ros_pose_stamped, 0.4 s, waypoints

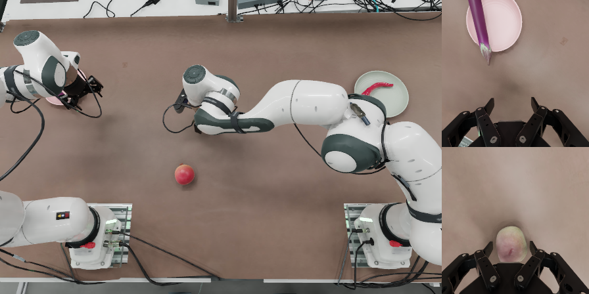R 413 114 31, -1 -2 -100, 90 -43 0, 89. L 461 565 136, -2 0 -100, 61 -79 -1, 88. Camera -28 31 1059, 30 3 -95, -1 -100 -3
right_pose: {position: {x: 0.4129, y: 0.1135, z: 0.0309}, orientation: {x: 0.845, y: 0.534, z: -0.008, w: 0.005}}
right_gripper: {position: 0.0890}
left_pose: {position: {x: 0.4609, y: 0.5651, z: 0.1361}, orientation: {x: -0.947, y: -0.322, z: 0.010, w: 0.003}}
left_gripper: {position: 0.0881}

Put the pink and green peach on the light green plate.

right_pose: {position: {x: 0.4162, y: 0.1184, z: 0.0256}, orientation: {x: 0.846, y: 0.533, z: 0.000, w: 0.000}}
right_gripper: {position: 0.0847}
left_pose: {position: {x: 0.3671, y: 0.4514, z: 0.1418}, orientation: {x: -0.967, y: -0.253, z: 0.001, w: 0.003}}
left_gripper: {position: 0.0890}
